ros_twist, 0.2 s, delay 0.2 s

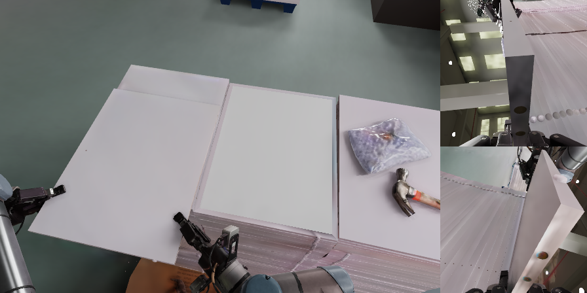R 365 163 43, 59 81 0, -25 18 95, 20. L 367 511 45, 65 -76 -3, 5 8 -100, 15. Camera 132 10 768, 55 12 -83, 21 -98 0

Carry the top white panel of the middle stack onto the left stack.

right_twist: {linear: {x: 0.000, y: -0.004, z: 0.005}, angular: {x: 0.00, y: -0.02, z: 0.00}}
right_gripper: {position: 0.044}
left_twist: {linear: {x: 0.000, y: -0.005, z: -0.001}, angular: {x: 0.00, y: 0.00, z: 0.00}}
left_gripper: {position: 0.026}
